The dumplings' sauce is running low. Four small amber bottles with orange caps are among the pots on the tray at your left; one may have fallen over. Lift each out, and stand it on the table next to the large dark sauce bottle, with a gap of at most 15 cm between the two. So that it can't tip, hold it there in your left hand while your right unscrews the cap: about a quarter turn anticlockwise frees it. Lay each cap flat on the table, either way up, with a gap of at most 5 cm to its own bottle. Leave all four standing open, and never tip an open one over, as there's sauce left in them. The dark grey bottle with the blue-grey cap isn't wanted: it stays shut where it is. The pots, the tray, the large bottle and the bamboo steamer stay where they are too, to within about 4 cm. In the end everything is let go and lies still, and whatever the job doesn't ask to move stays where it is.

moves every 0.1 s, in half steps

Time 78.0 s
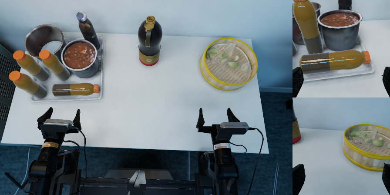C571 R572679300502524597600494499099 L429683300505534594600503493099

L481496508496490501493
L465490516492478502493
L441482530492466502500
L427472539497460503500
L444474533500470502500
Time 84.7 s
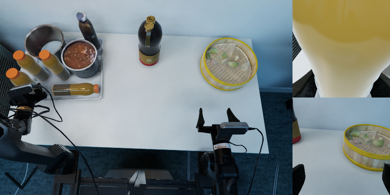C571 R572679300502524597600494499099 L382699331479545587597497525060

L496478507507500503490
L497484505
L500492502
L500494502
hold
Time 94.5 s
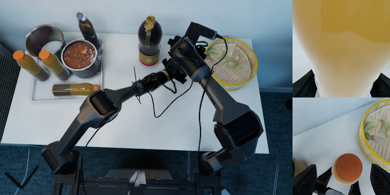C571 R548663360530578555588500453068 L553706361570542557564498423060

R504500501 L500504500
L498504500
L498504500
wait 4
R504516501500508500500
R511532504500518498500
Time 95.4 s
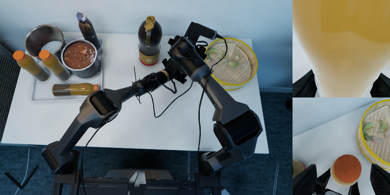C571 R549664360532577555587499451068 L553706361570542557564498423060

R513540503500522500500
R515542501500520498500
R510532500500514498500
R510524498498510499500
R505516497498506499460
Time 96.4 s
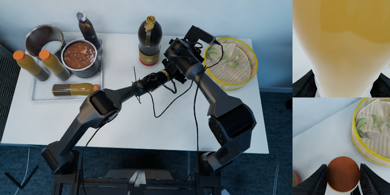C571 R551670361539577551580499440041 L553706361570542557564497423060

R500506498498486500490
R500506498498474500490
R497506497498460499490
R497506497498452499490
R497506497496448501490
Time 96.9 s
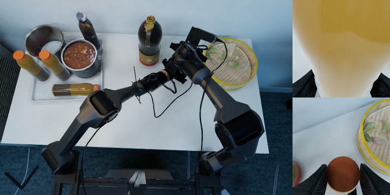C571 R551670361528576558591499458041 L553706361570542557564497423060

R497506497496448501490
R497506497498448500490
R497506497498448500490
R497506497498450500490
R497506497498452500490
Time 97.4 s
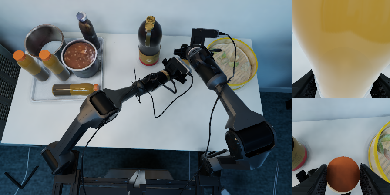C571 R551670361506577564600499492041 L553706361570542557564497423060

R497506497498454500490
R497506497498456500490
R499506496498460500490
R499506494498462500490
R499508494498462500490
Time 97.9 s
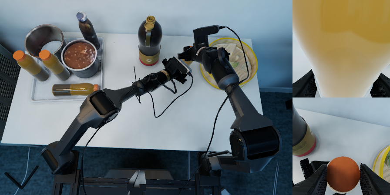C571 R551670361487577562598499522041 L553706361570542557564497423060

R499506494499460502490
R499506494499458502490
R499506494496456501490
R497506495496454501490
R497508497496450501490
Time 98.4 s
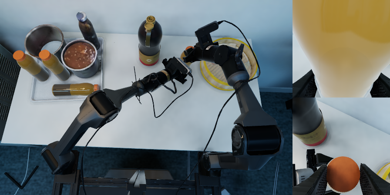C571 R551670360469577556587499550041 L553706361570542557564498423060

R497508495496448501490
R497506495497448503490
R497506495497448503490
R497506497499448502490
R499506496498452500490
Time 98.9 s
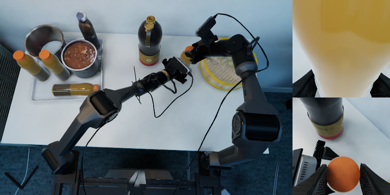C571 R551670360452577541564499577041 L553706361570542557564497423060

R499506496498456500490
R501492496499472502490
R501478496497486505490
R501462498497496505490
R501446498499500506490
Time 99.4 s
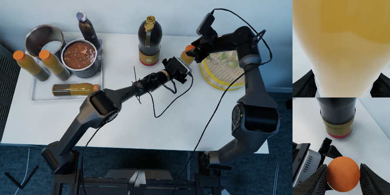C571 R551667359446577533552500585041 L553706361570542557564498423060

R501454498
R502470500
R502480501
R505482503
R505482505
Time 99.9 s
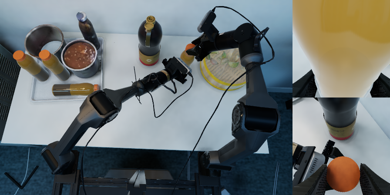C571 R550664359445577531552502585041 L553706361570542557564498423060

R505482505
R503486503
R500490502
R498492500
R498492500
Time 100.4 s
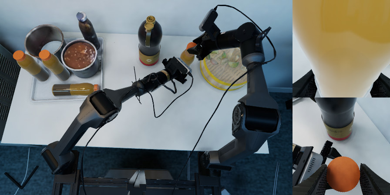C571 R551663359445577533553501585041 L553706361570542557564498423060

R498494499
R498496499
hold
hold
hold
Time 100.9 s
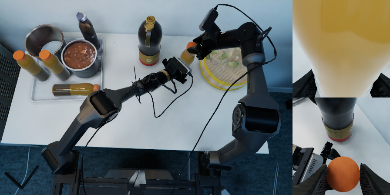C571 R551662359445576533553501585041 L553706361570542557564498423060

R504496489499512496490 L501500498500500500533
R508492480499522494490 L500500498500500500533
R512492471498534492490 L489494488500500500526
R516498470497542488490 L481478480501500498507
R515506468499544488490 L464460467503500495500
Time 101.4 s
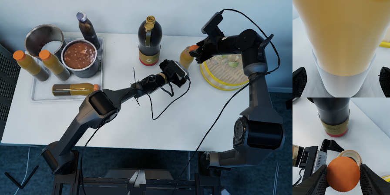C571 R553660353454579541567501574041 L548712358567549555564499423091

R518512469500544490490 L454436461506500490500
R515514478502534491490 L464432469507500488500
R514520482503530493490 L458432477506498488500
R512524483504528493490 L446438480504496493500
R512528481504530493490 L433440478503494495500
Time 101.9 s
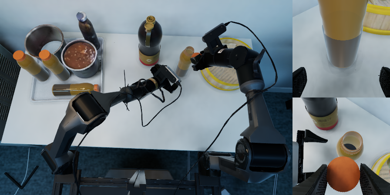C571 R555663346469581550584499555041 L535706348566552555564500423091

R510520490505522495490 L453446490504496493500
R511528493505522495490 L450448495504494493500
R509540494506522492490 L441448495504492491500
R510552491506526492490 L428446492503490493500
R509540496506520492490 L451450499504494493500
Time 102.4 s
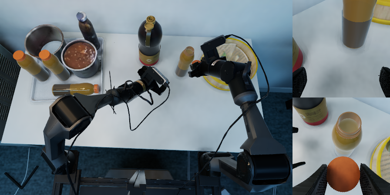C571 R556669343479582554591497541041 L523703345562554557567500426091

R506546501508516492490 L449450501506492490500
R505558503510514491490 L440452499506490490500
R502572501512514489490 L427450496504490493500
R503554503510510491490 L447454502506492492500
R499554506511506493490 L446454504506490490500
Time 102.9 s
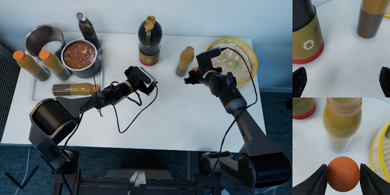C571 R557681341488581558595492531041 L509699344558555560572500430091

R496564509510500491490 L439456502506488490500
R496582507510498491490 L426454499508486490500
R493566506507496494490 L447456502508490490500
R491564504505492497490 L448456504510490490500
R487568505506488499490 L439454504510488490500
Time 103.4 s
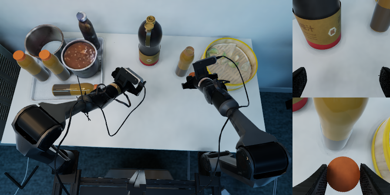C571 R557693341492579561595488529041 L495696342553555564577500436091

R484580504504486501490 L427452503510484490500
R486564501504488501490 L446458504508488490500
R488560501501486506490 L446458504510486490500
R493554504504488507490 L439458502510484490500
R492548500499488513490 L456460504510488491500
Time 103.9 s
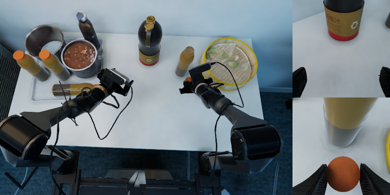C571 R556705341487578562594489533041 L481693341547554570583501444091

R487556495495486515490 L448460506512486491500
R482546492495486513490 L463462507512490491500
R482544492496488511490 L448462504512486491500
R486540491498490511490 L435458503514482491500
R486542491498490511490 L422456501514478491500
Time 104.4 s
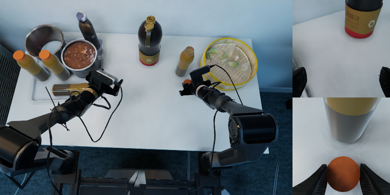C571 R556713341479578559593497537041 L469691340540552575588501453091

R488534491498492509490 L444460505514484491500
R488526493499494506490 L442460505514482491500
R490520494499494504490 L435458503516480490500
R490518494499494502490 L422456500516476490500
R490516492 L443460501515482493500
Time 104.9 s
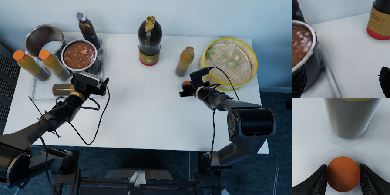C571 R556716341477578558592499538041 L454688339529548582594501466091

R490514492 L443460501517480492500
R488514494 L434460499519478492500
R488514494 L420458498519474492500
R490514494 L438460500517480492500
R488512493500496502522 L440458499517480494496
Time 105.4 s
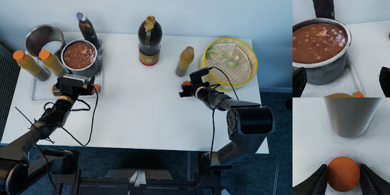C571 R556717341477578558592499538043 L440685337517544588598500481090

R488510493500496502522 L436458496519476496500
R488510493500494502517 L423456493521472495500
R486510491499494504500 L444460497519480496500
R488498493500494502506 L439458495519478496500
R492486494500496502506 L433456493519476496500
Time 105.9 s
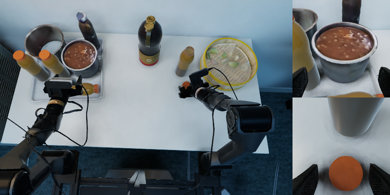C571 R555718341475578558592500539066 L427682335502539592600500497088

R495476497 L422456489522472497500
R504460499501506498500 L419456488522470497500
R513448501502516491500 L419454486522470499500
R515454503502518491500 L438456488520476499500
R522448505503522493500 L464462496516486498500
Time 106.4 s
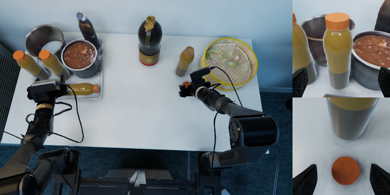C571 R555711340480578559594498534067 L411679332484532593599500517088

R526442506503526495500 L488470501514494499500
R528440508503526497500 L495472503512498499500
R520456506502520500500 L497474505512498499500
R515462505500518502500 L499474504512498499500
R515464503501516504500 L499474504512500499500
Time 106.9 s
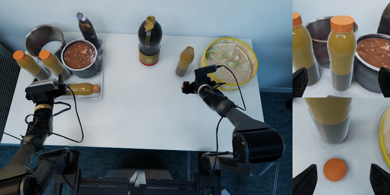C571 R560703340490578562598496520067 L410677332482530594598499519088

R515464505501514504500 L499478504510500500500
R513466505501510504500 L501486504
R511470504499508502500 L500492502
R509470502499506502500 L500496502
R507472503499506504500
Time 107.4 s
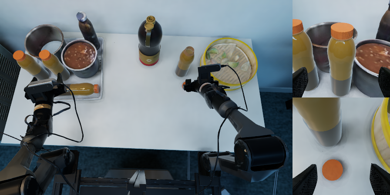C571 R561699340493578562599499513067 L410675332482527595598498519088

R509472502501506504500
R509478504
R507482504
R505486505
R505486505
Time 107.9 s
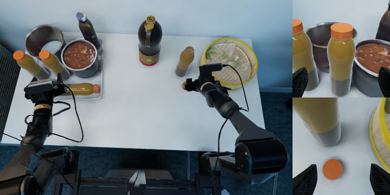C571 R561698340493578562599500512067 L410675332482527595598498519088

R505486505
R505486505
R505488503
R502492501
hold
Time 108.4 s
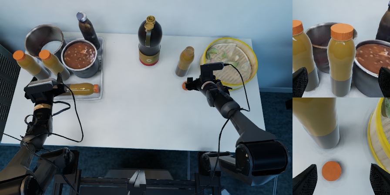C571 R562696341493578563599500511067 L410675332482527595598498519088

hold
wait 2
L496512526494500499500
L490524554487500499500
L486532573483500498500
L485538577481500498500
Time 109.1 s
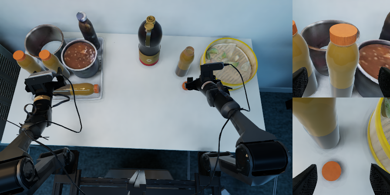C571 R562696341493578563599500511067 L408678341483532593598498519088

L486540571481500496500
L488540562481500496500
L490542556481498496500
L495534540485500497500
L498528525487500499500
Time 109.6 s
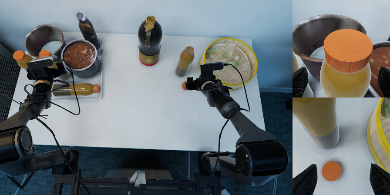C571 R562696341493578563599500511067 L405683354483540590598498520088

L499524513489500498500
L502520508492500500500
L503518503492500500460
L504514499494500499460
L503514497494500499460
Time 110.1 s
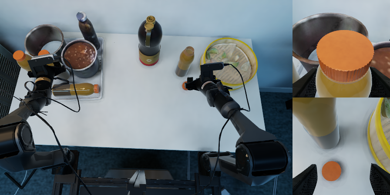C571 R562696341493578563599500511067 L405684356483541589598498520060

L503514497494500499461
L503514495494500499461
L503514495494500499461
L501476496
L501440496
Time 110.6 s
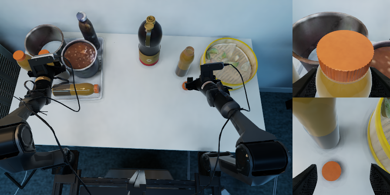C571 R562696341493578563599500511067 L405684355483545588598498520060

L501446496
L500450502
L500452510513502503490
L501452512517502502490
L501452512517502502490
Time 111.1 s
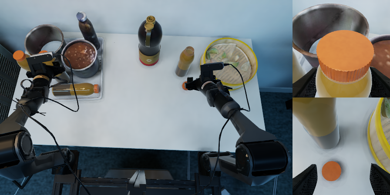C571 R562696341493578563599500511067 L405683353483551584598498521060

L501450512517502504490
L501458512515502503490
L500470510511502504490
L501484506507502503490
L500494502
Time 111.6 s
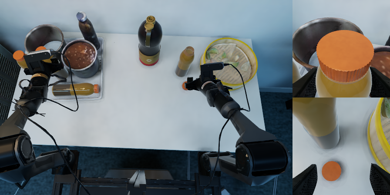C571 R562696341493578563599500511067 L406677355483545588598498520060

hold
hold
hold
L505476485494504510490
L511452469490506519490
L510458471490504517490
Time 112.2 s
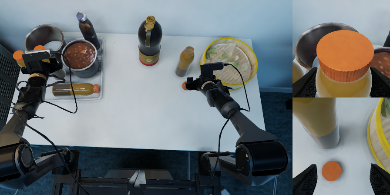C571 R562696341493578563599500511067 L406670352482544588598506517060

L524470462489506513490
L543480453485510507490
L552480443483510506490
L563490444482514502490
L570498449483516498490
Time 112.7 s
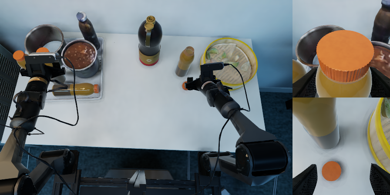C571 R562696341493578563599500511067 L415664344486548587599512509060

L578502455484518493490
L554506469488512493490
L559508478490514492490
L570508484492518492490
L587506484493524489490
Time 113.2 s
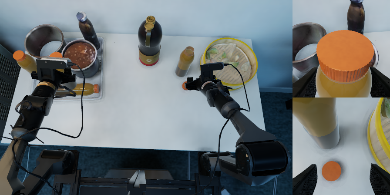C571 R562696341493578563599500511067 L429662338499551586600509496060

L563504488494516491490
L564504493494516491490
L573506497494520493490
L586506499496524493490
L562508500495516495490
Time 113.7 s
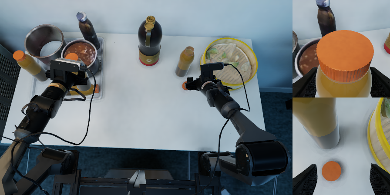C571 R562696341493578563599500511067 L444661337514551585598503481060

L563510506495516495490
L572510510497520495490
L589510512497524495490
L566510509497518497490
L568510511497516497490
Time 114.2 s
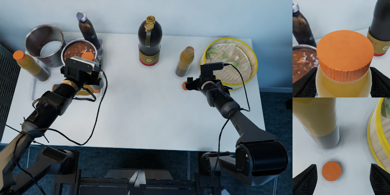C571 R562696341493578563599500511067 L457662338527551582595501468060

L574512512497518497490
L589512514497522495490
L566510509497516497490
L566510511500516498490
L574514512498518499490
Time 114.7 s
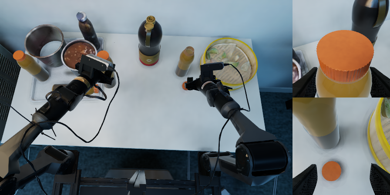C571 R562696341493578563599500511067 L471663341538550578590500457060

L589516514498520499490
L566514509497514497490
L566516509499514496490
L574518512500514498490
L589520514500518498490
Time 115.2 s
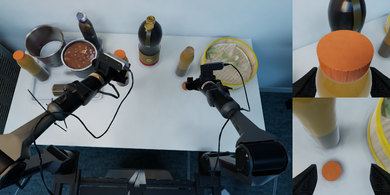C571 R562696341493578563599500511067 L486665343547549573584499446060

L566516509500512498490
L564516510499512496490
L573520512500514498490
L588524515499516496490
L566520509500512498490
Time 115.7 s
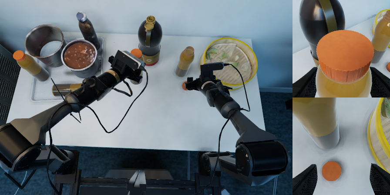C571 R562696341493578563599500511067 L501668346555547569578499438060

L563522508499512496490
L570524511501512498490
L585528513501514496490
L563524508501510498490
L561528506500508498490
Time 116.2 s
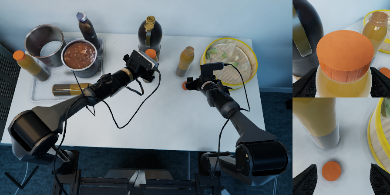C571 R562696341493578563599500511067 L513672349560546565574499433060

L566536509500510498490
L576542511500512498490
L568550509499510496490
L555556506498508499490
L533550503
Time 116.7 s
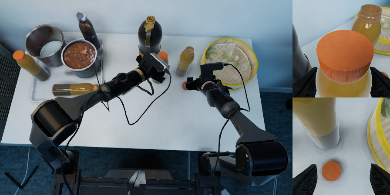C571 R562696341493578563599500511067 L524681351565545562569499428060

L518544500
L510530498
L506524499
L505522495
L503524493
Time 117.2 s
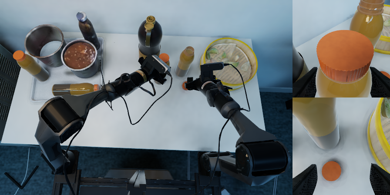C571 R562696341493578563599500511067 L526685352566544562569499427060

L501522494496500501521
L503518493497500503521
L501520494497500503517
L498526492493498506500
L496530491493498506500
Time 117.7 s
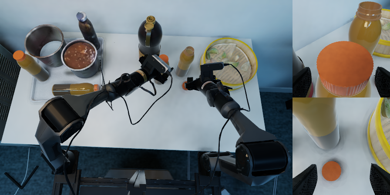C571 R562696341493578563599500511067 L527683352567541562569499427079

L496530491493498506500
L494530493493500506500
L495536495497500503500
L497540497500500500500
L500550500506500492500
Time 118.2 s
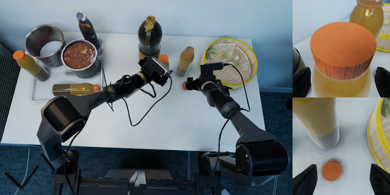C571 R562696341493578563599500511067 L526690351566542562569498428079

L502552501513500487500
L503552503516500482500
L503548503518500481500
L503534503515500486500
L500520502512500489500
